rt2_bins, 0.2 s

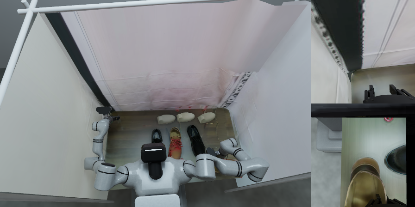R 97 -431 69, -9 0 -100, 100 2 -9, 10. L 470 280 152, 55 -9 -83, -15 -99 1, 42. Camera -141 -5 1459, 47 -2 -88, -8 -100 -2

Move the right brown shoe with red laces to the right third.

0 128 128 126 128 128 128 255 128 128 128 128 128 128 96
